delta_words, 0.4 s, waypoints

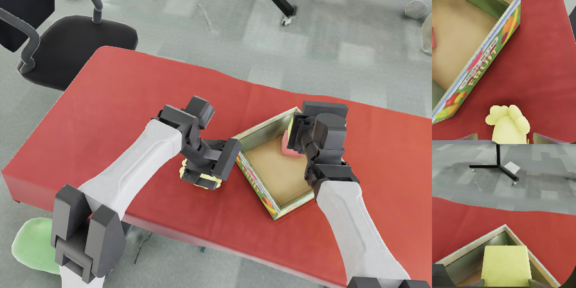R 241 644 408, 9 46 88, 99 0 -11, 49. L -20 687 321, 49 87 -9, -41 14 -90, 74. Camera 770, 0 86 51, 100 0 0

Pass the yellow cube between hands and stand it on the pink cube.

R right 0 tipaway 0 close 41 L left 2 down 6 away 3 tipnear 2 ccw 1 close 1
